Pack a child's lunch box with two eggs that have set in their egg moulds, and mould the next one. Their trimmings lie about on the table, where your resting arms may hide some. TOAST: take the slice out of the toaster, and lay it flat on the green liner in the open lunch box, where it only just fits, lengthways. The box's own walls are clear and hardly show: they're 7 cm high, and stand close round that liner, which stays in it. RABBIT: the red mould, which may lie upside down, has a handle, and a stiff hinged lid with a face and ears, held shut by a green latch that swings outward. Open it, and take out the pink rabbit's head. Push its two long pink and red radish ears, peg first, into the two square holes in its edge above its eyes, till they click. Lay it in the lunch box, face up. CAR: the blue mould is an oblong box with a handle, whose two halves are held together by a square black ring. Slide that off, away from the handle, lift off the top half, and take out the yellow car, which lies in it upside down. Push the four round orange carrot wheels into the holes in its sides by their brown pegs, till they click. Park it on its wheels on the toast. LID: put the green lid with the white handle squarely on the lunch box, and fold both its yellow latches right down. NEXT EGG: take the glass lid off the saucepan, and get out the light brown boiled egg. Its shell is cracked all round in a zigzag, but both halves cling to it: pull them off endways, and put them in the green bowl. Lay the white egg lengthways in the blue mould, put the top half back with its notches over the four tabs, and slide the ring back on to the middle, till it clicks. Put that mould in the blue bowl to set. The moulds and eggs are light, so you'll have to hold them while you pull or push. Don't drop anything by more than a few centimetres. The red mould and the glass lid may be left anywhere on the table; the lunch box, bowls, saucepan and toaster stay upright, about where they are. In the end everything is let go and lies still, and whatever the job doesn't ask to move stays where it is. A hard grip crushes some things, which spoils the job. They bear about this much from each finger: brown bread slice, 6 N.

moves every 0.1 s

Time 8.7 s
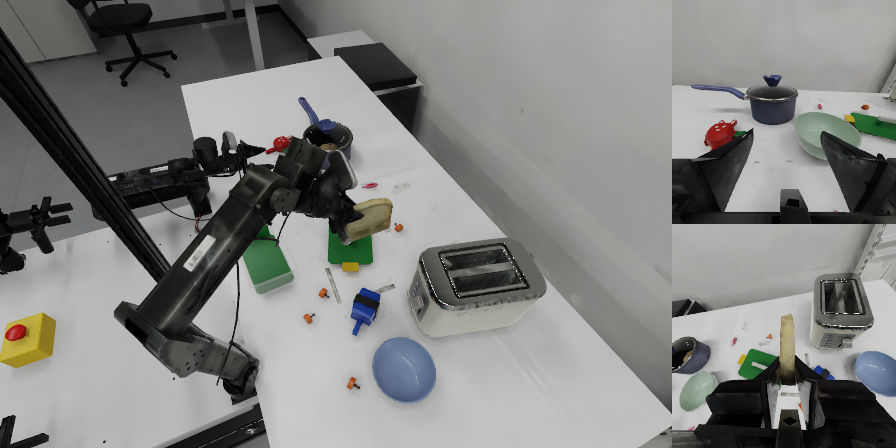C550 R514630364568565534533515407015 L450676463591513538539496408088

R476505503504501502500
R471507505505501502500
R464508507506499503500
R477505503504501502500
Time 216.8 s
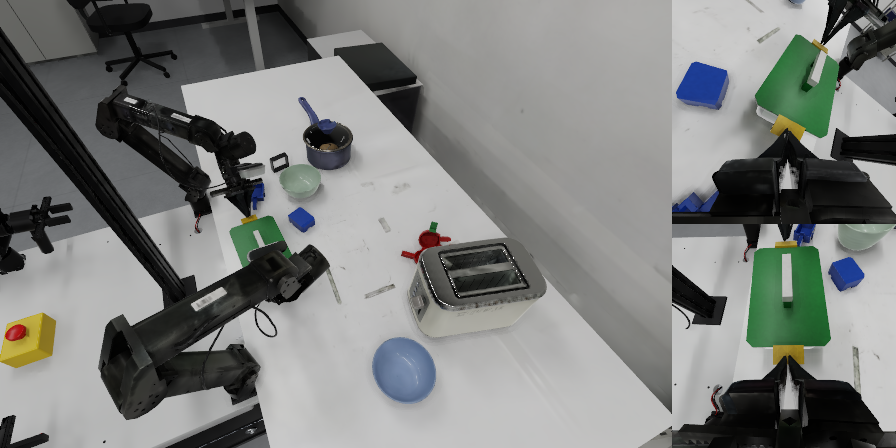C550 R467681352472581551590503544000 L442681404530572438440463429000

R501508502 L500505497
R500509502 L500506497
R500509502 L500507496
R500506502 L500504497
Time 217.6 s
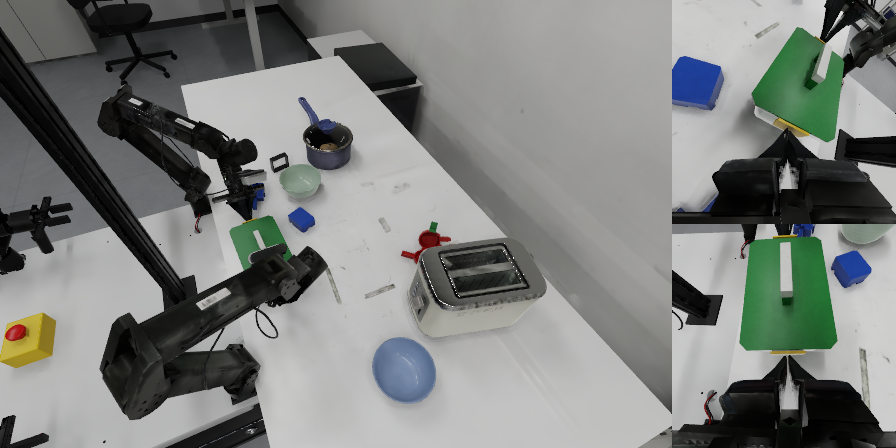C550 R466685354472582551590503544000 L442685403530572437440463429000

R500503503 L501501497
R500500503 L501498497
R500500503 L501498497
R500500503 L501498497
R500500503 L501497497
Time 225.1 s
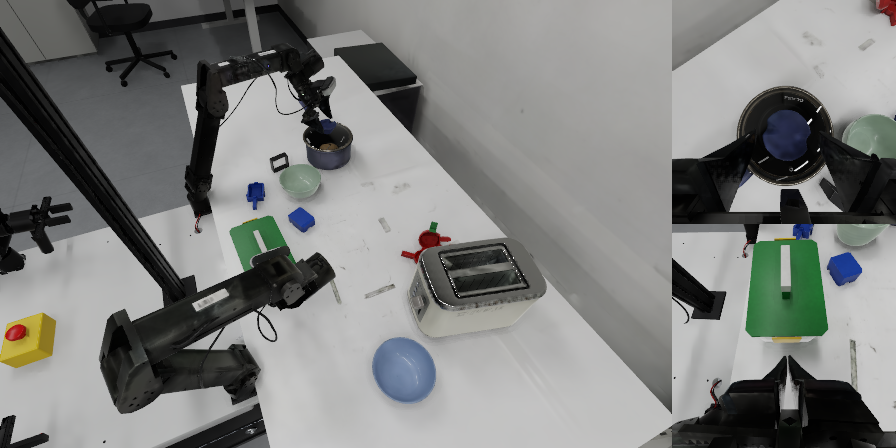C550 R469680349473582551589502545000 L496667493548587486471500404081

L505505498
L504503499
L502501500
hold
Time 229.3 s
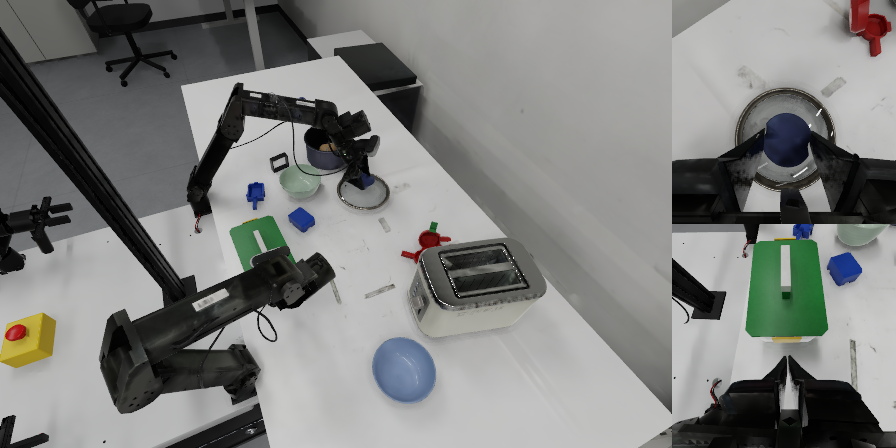C550 R469680349473582551589502545000 L527686443545588485470499405059

L507503501501499496490
L507501501501499496490
L507500501500500496490
L507500501500500496490
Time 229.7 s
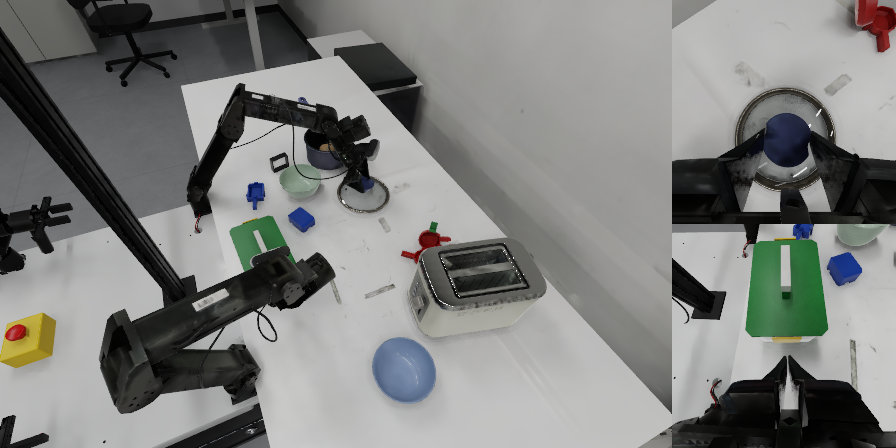C550 R469680349473582551589502545000 L527688443546588485470500405059

L507501501500500496490
L505500501500500497490
L503499501
L502499501
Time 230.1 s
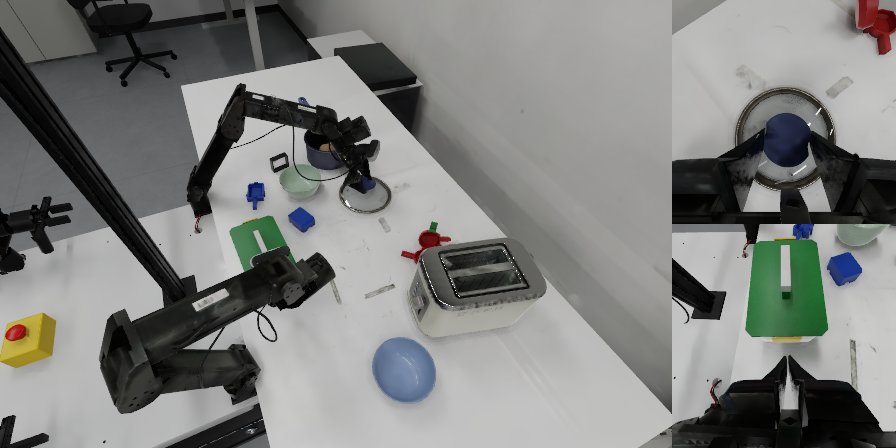C550 R469680349473582551589502545000 L528689443547587485470500405059

L502498501
L502498501
L502498501
L502499501
L502499501
L501498501
hold
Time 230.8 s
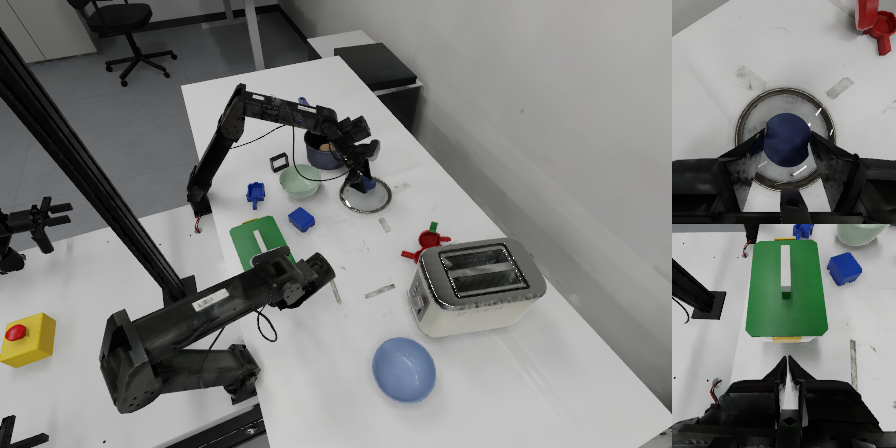C550 R469680349473582551589502545000 L529689443548586485470500405059

hold
L501499501500499500522
L501499501500499500522
L494485502500500500518
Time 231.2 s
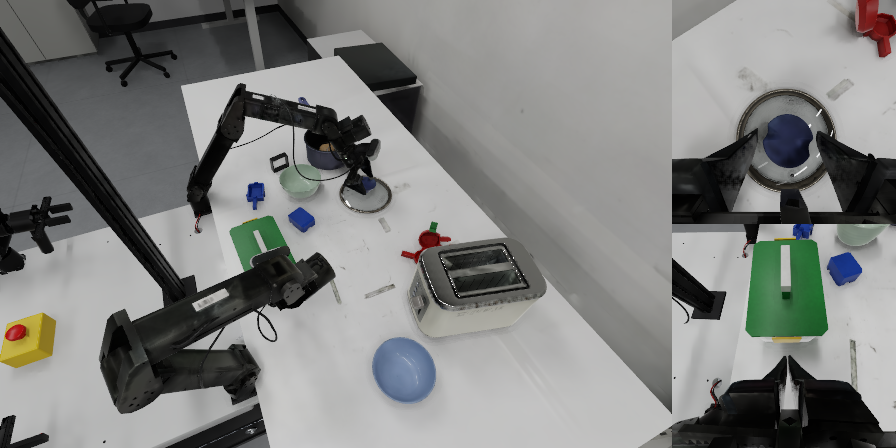C550 R469680349473582551589502545000 L529688444549586485470500405078

L486472503
L480465512501496504500
L477466518501493507500
L473480526502491510500
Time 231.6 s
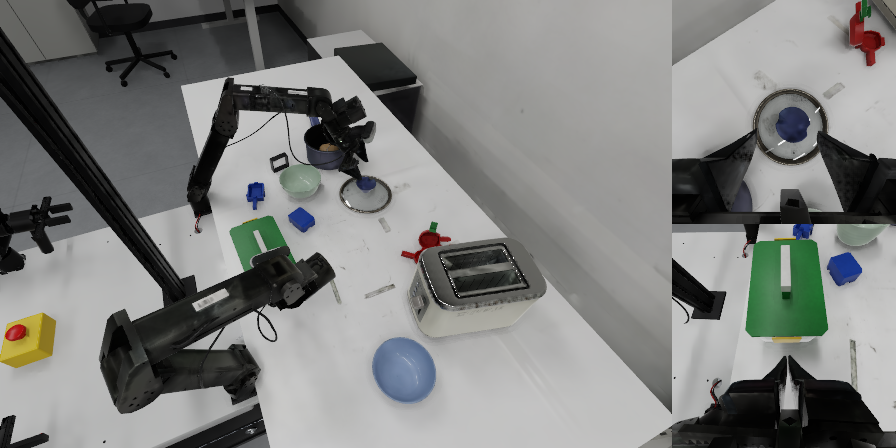C550 R469680349473582551589502545000 L524675449547587488475501403079

L471489530502491511500
L473492531502491510500
L474493531502492509500
L473493531502493508500
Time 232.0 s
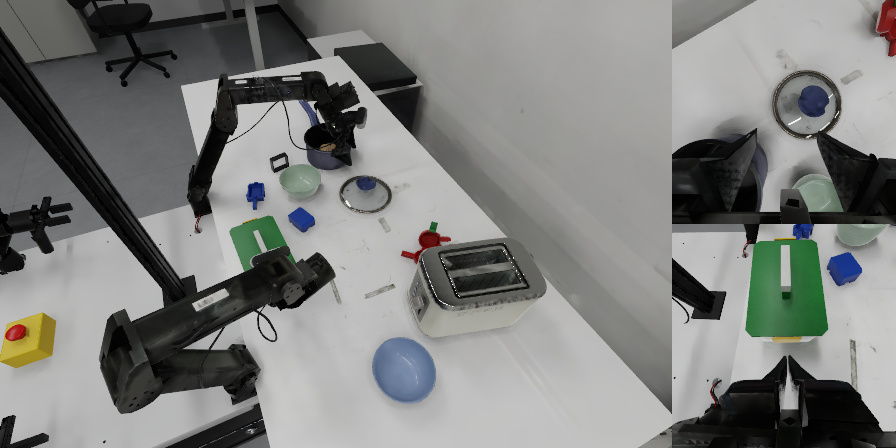C550 R469680349473582551589502545000 L515672461539592495486501401079

L473493531501493508500
L474494532502493508500
L474495531502494508500
L473498530502494508500
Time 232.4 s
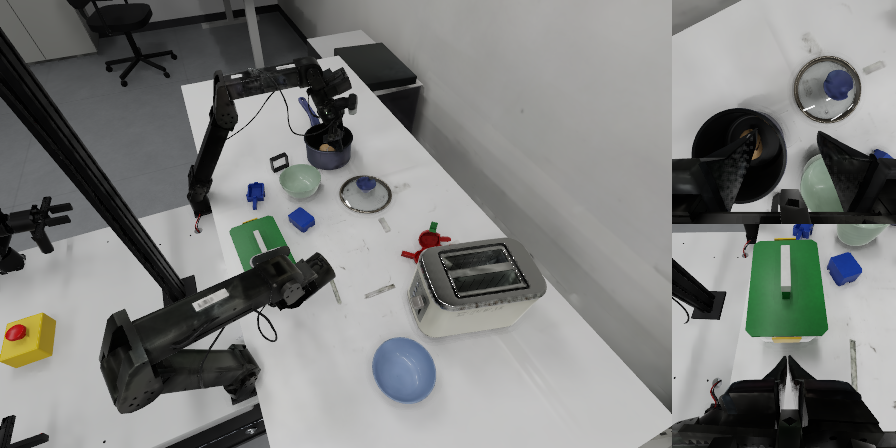C550 R469680349473582551589502545000 L507668473533594500496502400079

L473500531501494509500
L474501530501494509500
L476501526501494509500
L481504518501496508500
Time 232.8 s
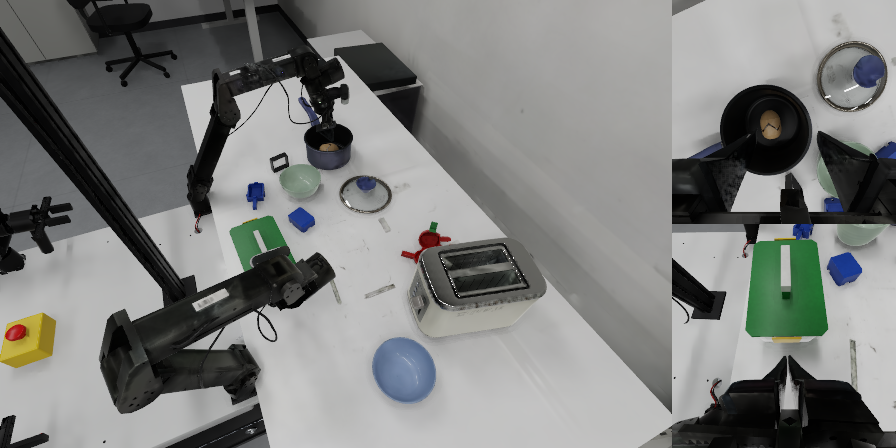C550 R469680349473582551589502545000 L499667485526596504504503400079

L484505513501496507500
L486506512500496507500
L488506511500496507500
L489507509500496506500
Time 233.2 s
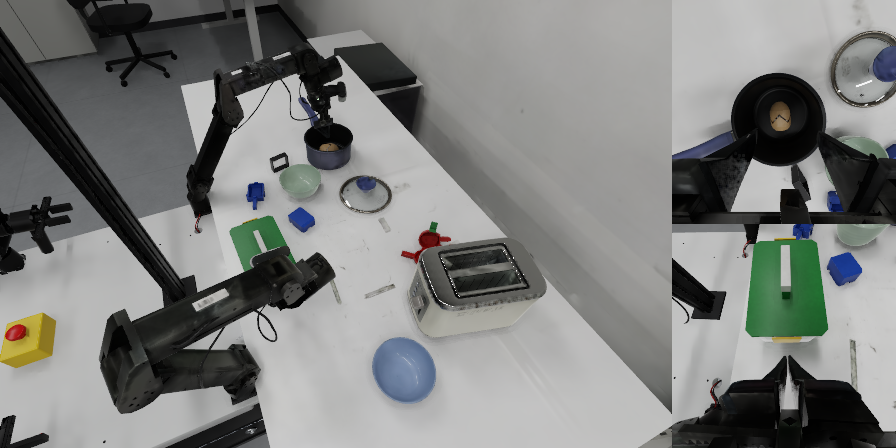C550 R469680349473582551589502545000 L496668490521598506509505400079

L490506506500497506500
L491505506500497505500
L490506505500497505500
L491505506500497505500
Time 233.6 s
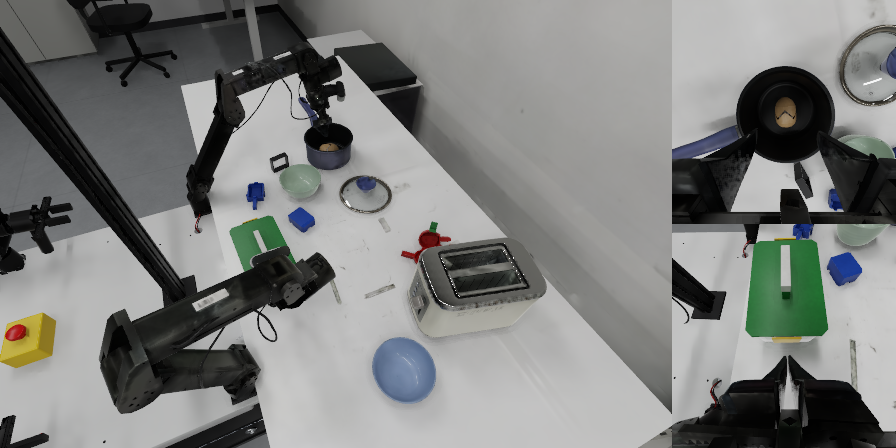C550 R469680349473582551589502545000 L494668492518598508512506401079

L491505506500497505500
L492504503500498504500
L494504500499499504500
L496503498499500503500
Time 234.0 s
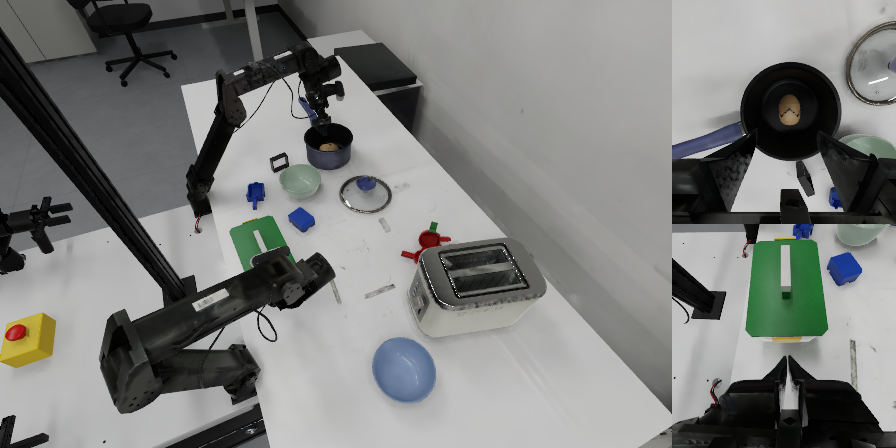C550 R469680349473582551589502545000 L493669494516598508514506401079

L496503498
L496504498
L496504498
L497502499
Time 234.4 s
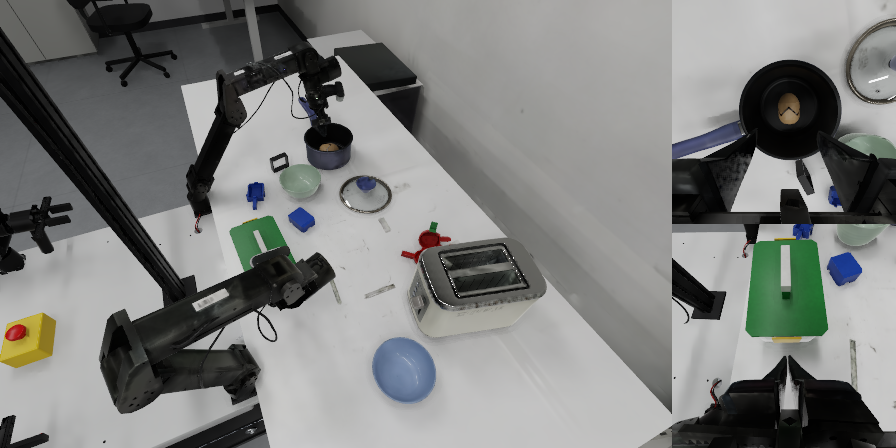C550 R469680349473582551589502545000 L492669493515599508514506401079

L498502499
hold
hold
hold
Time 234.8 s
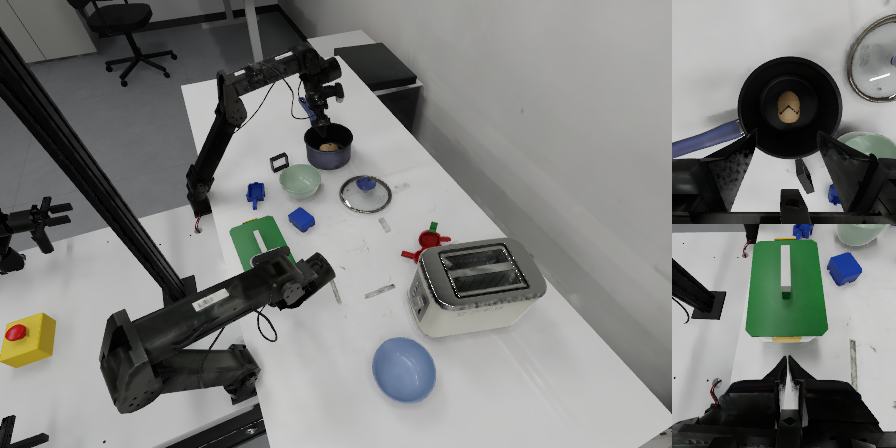C550 R469680349473582551589502545000 L492670493514599507513506401079

hold
L513508501499498497481
L525516503499497493481
L529518502498497492489
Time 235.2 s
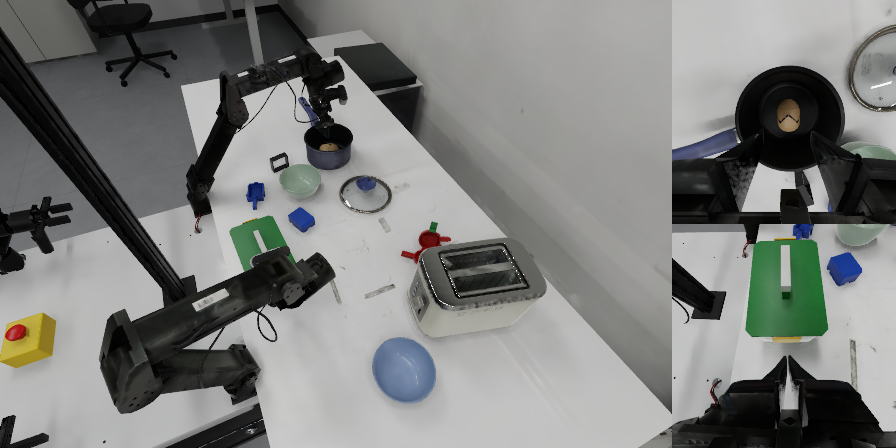C550 R469680349473582551589502545000 L497673494517598508516505401061

L520524501498498496500
L511528500497499499500
L506527500
L505522501498500500500
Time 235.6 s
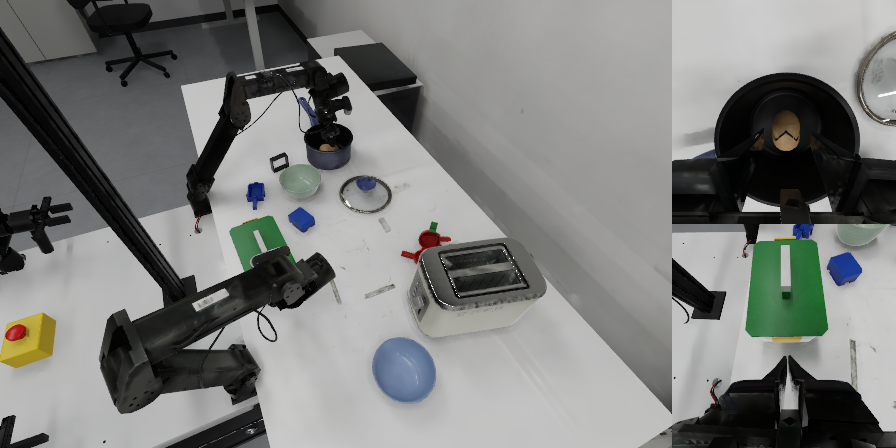C550 R469680349473582551589502545000 L500683494518598505517502401061

L504517501
L503516501499500500500
L502514501
L503510501
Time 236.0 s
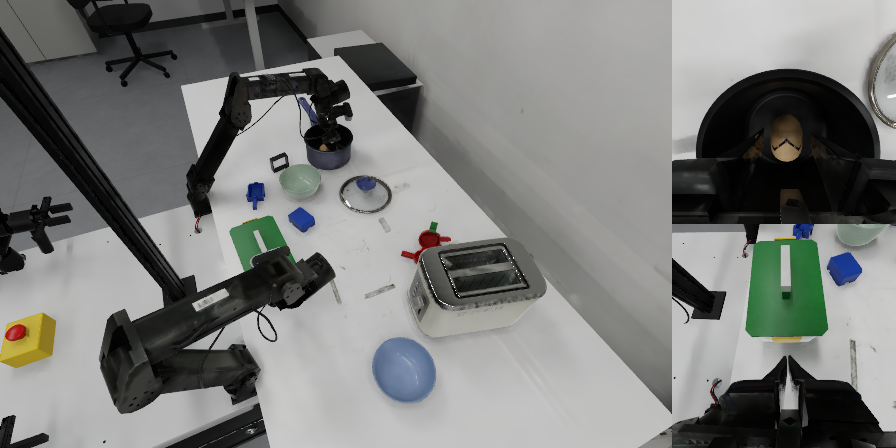C550 R469680349473582551589502545000 L500689494517598505517502401061

L502509500
L502508501
L502508500
L502507501
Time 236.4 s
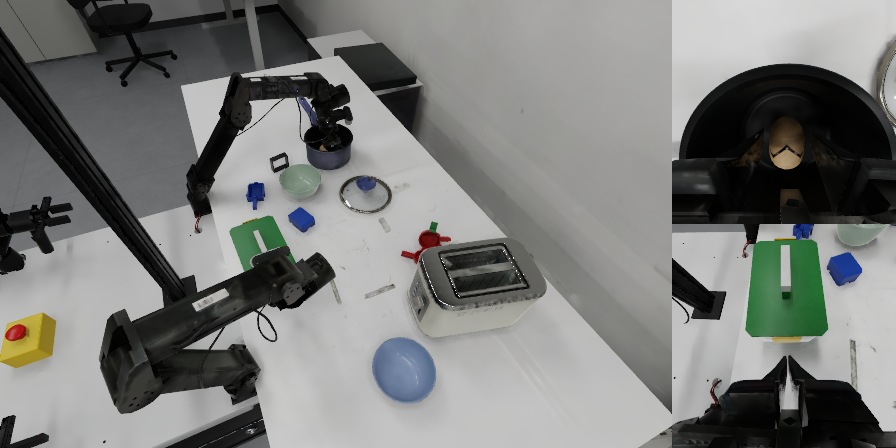C550 R469680349473582551589502545000 L500692494516599505517502401061

L502506500
L502502500
L502499501
hold
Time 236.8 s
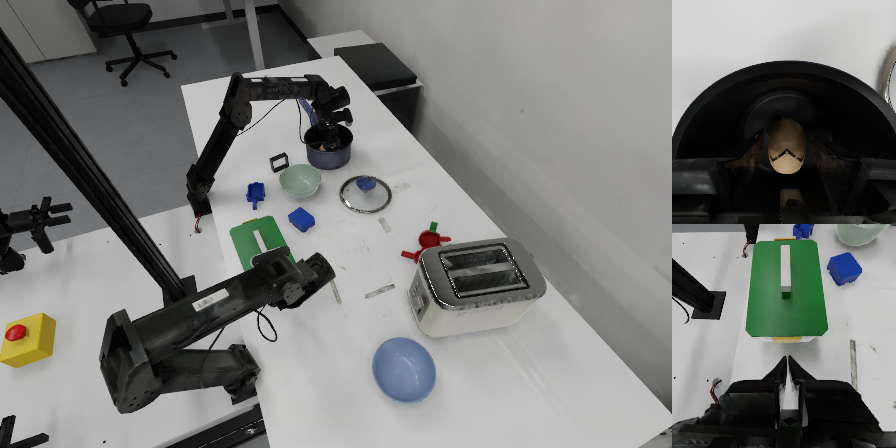C550 R469680349473582551589502545000 L501693494517599505517502401061

hold
hold
hold
R504489511503506498540 L501499500500500500460
R507479521506511495540 L501499500500500500460
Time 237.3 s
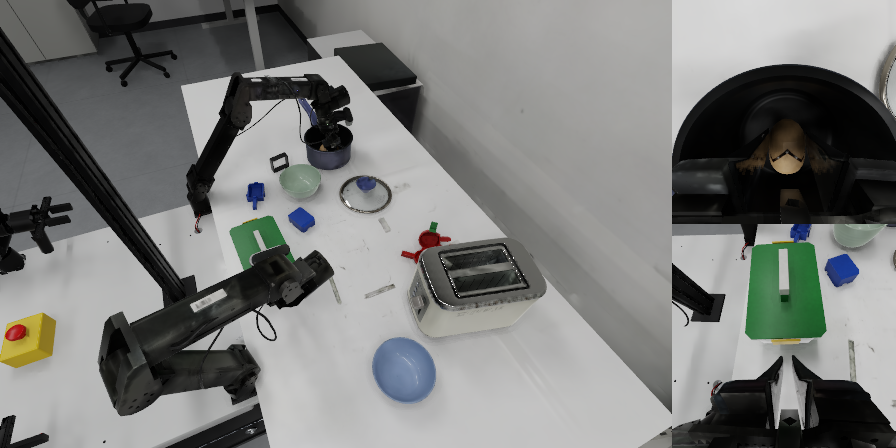C550 R469678351476581553591500542019 L501693494518598505517501401048

R509480521506511494540 L500500500499500501460
R509485525505511495535 L499501499499500501460
R509488531504511496522 L499501499500500501460
R511485538506512495509
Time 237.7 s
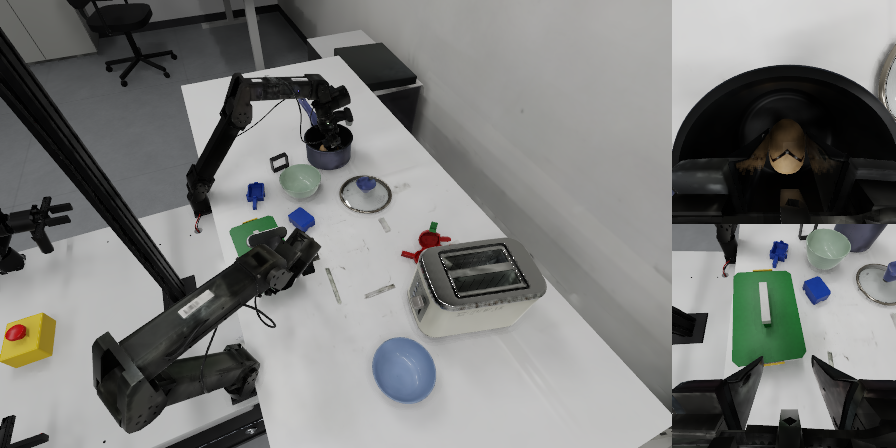C550 R471673361487579560595492531063 L501693494517598504517501401048

R513487540506512494500 L499488500
R512489541506512495500 L499477500
R512489541506511495500 L499469500501500499490
R509492527505508496500 L498482499
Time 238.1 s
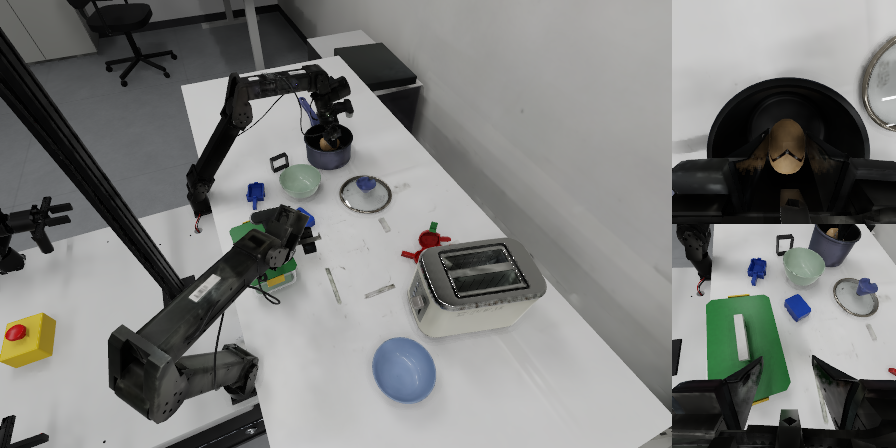C550 R473670375498576565597485520063 L501685494518598505517501401048

R509492527505508496500 L497479498500500500490
R508493533505508496500 L498469499501500499490
R509492542506509495500 L499460499502500497490
R508493528505507496500 L497477498
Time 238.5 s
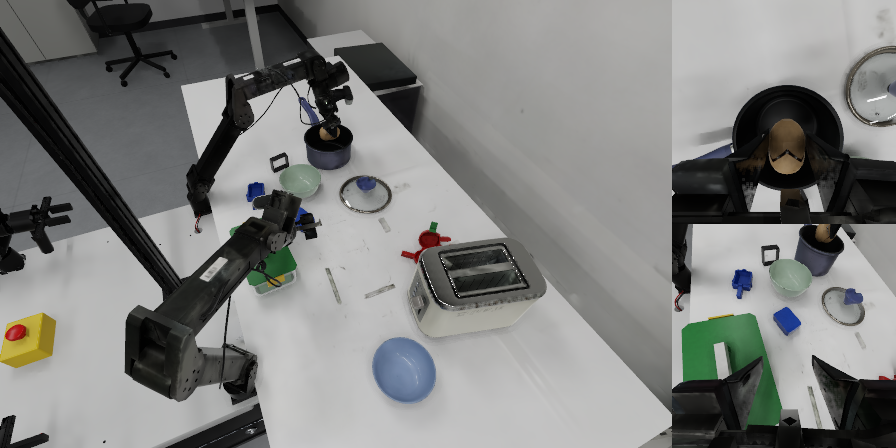C550 R475669386507574567597481512063 L502673494522597507517503402048

R509492528505508496500 L496490494497497500490
R509493534505508496500 L496492491494494500490
R508492542507509495500 L498488489492492498490
R507493527506507497500 L498493492495494499490
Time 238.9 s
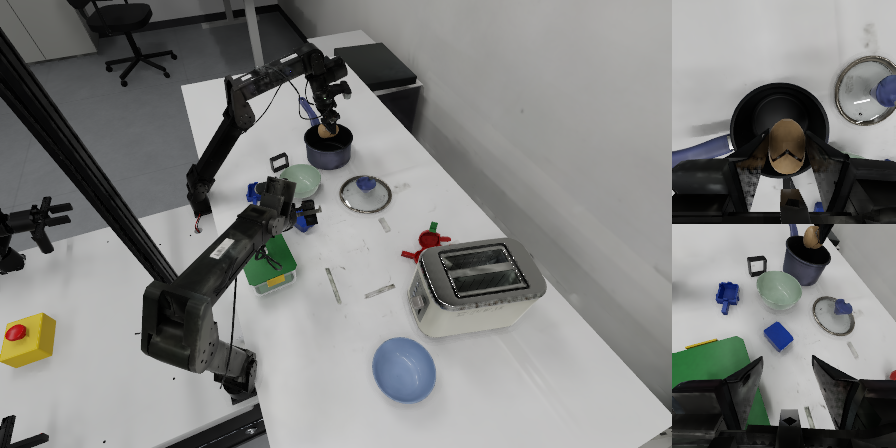C550 R477668397515571569597476503063 L501669492523597502524497403048

R507492527506507497500 L498497489494493500490
R508493534506509496500 L497497485492492500490
R508493542506510495500 L497495479490490499490
R509493542507511494500 L496494476490489499490
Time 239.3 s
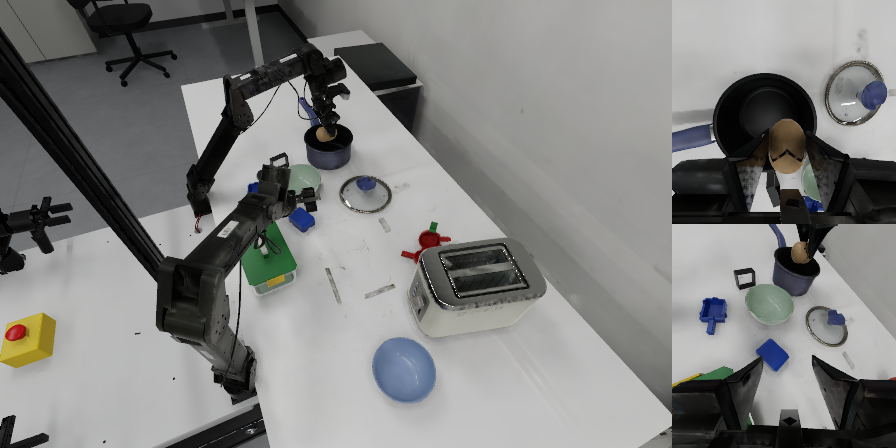C550 R478667409524567571596472494063 L499669486521598495534487407048

R510492542508512494500 L496493474490489499490
R510493541508512494500 L497494475491490498490
R510492540509514493500 L496495469489488499490
R509491539511516492500 L496496464488486500490
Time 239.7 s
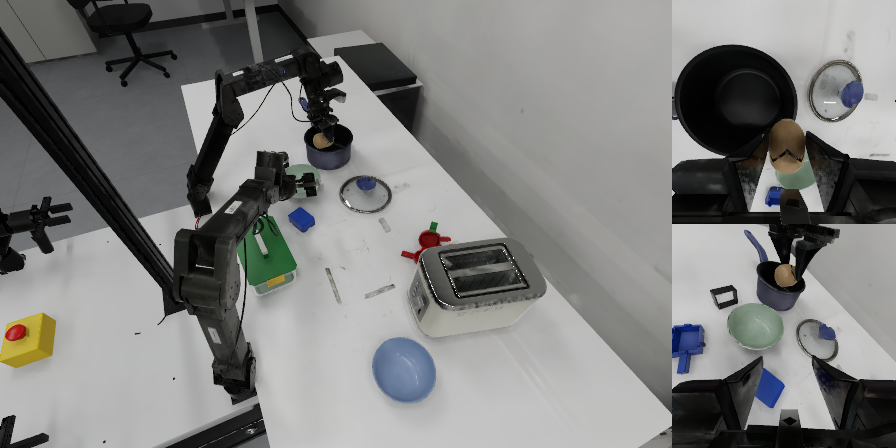C550 R481666424538559571592466479063 L497669475522596485547476415048

R507492527509513494500 L498496473491490500490
R506494512505508497500 L498497473491490500490
R505494504503504499500 L496499469490488501490
R504496502502502499500 L497498473491490501490
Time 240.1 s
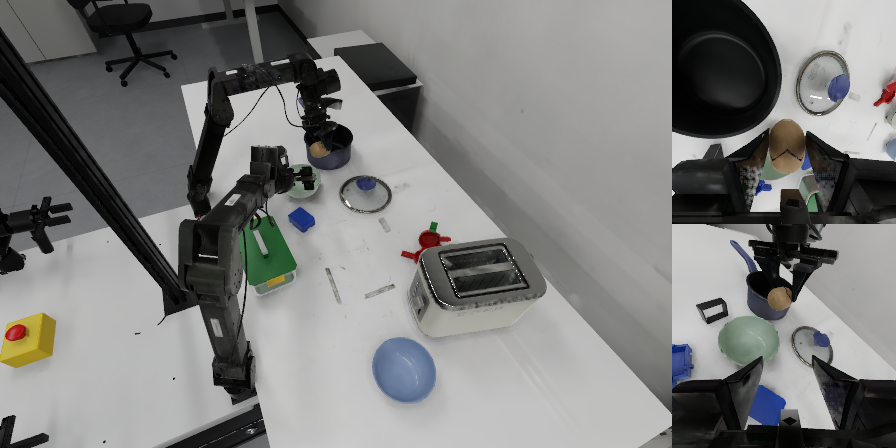C550 R481665429545554571589464471063 L495669464522595477559468426048

R503499502 L497498471491490501490
R503499502 L495501469490487503490
R503499502 L497499474492490502490
R502498501 L498499474491490502490
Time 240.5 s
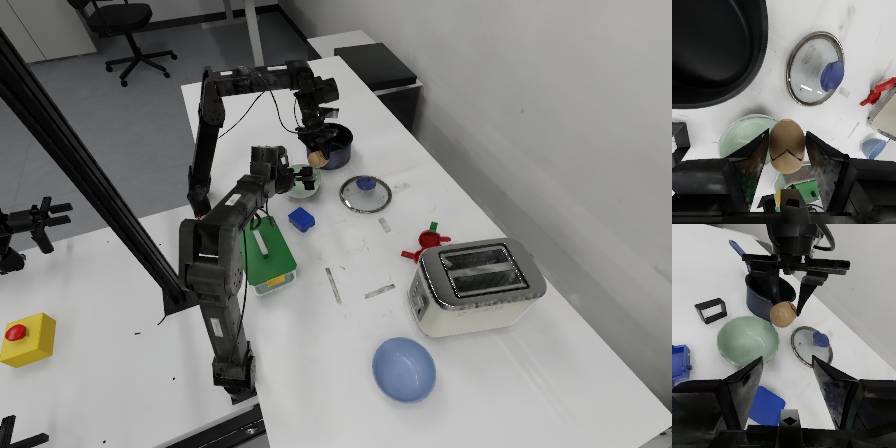C550 R481665429546554571588463470063 L493670454521593469569463438048

R502498501 L497502476490489503490
L497501477491491503490
L498500481492492503490
L498501483493492503490
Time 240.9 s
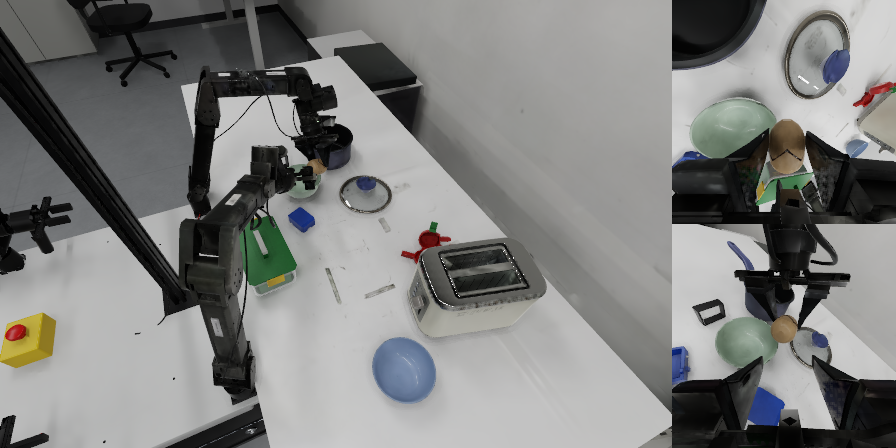C550 R482665429547553571588463469063 L491672446520590462578462451048

L498501484493492503490
L498500486494494502490
L499500490495494502490
L499500491495495502490
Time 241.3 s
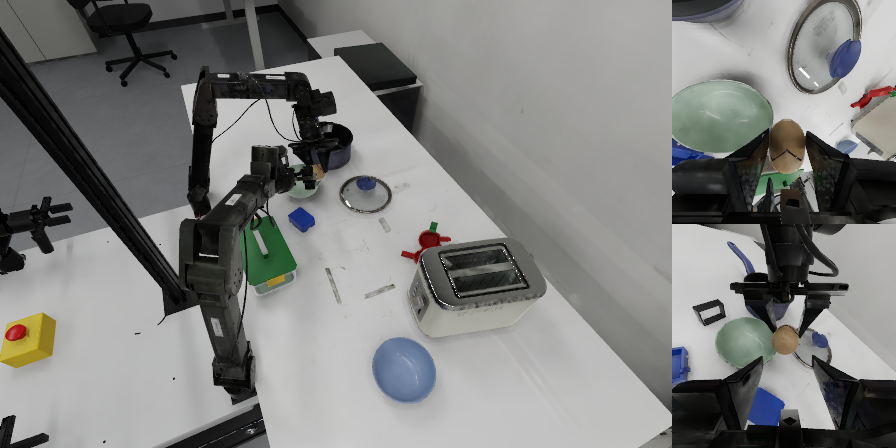C550 R482665429547553571588463469063 L491673442519588457584462460048

L499501492495495502490
L499501492495495502490
L499500491495495503490
L500499493496496502490
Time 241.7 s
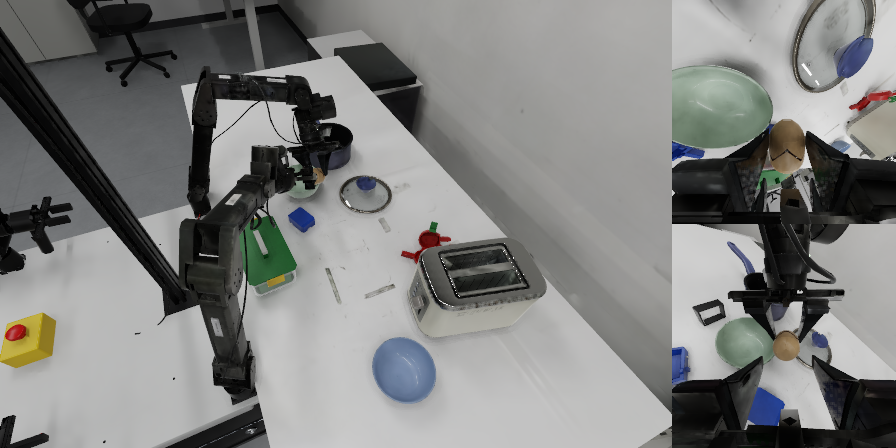C550 R482665429547553571588463469063 L490674439519586453587464468048

L500498496498498500490
L500498498
L500498499
L499497499
